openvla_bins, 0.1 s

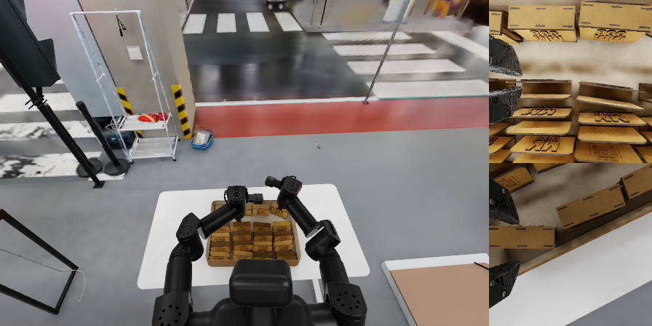R 217 238 1334, -6 53 84, 43 -75 50, 49. L -32 310 1272, 1 69 73, 4 73 -69, 14. Camera 1249, -1 -69 -72

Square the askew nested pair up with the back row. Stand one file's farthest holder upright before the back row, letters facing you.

128 132 132 127 128 128 132 128 132 132 127 128 130 38
